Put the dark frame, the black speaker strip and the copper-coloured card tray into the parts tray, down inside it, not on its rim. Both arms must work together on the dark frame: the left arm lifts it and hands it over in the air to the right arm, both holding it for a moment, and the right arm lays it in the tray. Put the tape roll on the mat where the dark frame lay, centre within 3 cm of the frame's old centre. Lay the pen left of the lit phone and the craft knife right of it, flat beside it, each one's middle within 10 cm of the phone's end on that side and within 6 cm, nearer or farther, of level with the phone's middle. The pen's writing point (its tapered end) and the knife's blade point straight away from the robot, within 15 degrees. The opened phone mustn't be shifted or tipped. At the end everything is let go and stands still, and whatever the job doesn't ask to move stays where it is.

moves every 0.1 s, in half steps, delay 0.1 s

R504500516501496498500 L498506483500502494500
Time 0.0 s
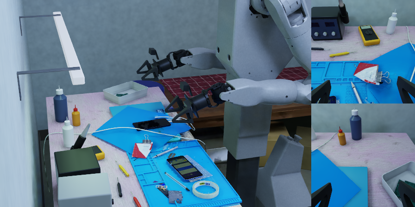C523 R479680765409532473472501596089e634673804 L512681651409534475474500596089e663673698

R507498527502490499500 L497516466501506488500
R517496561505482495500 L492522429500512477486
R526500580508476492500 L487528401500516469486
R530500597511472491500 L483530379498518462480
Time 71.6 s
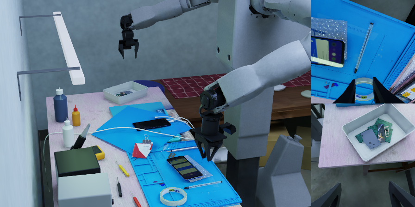C523 R463683844512573432402500482063e561614886 L543694591494600497557501418023e641588584

hold
hold
hold
hold
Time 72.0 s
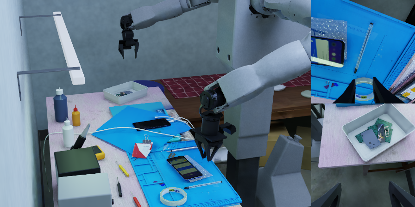C523 R463683844512573432402500482063e561614886 L543694591494600497557501418023e641588584

done
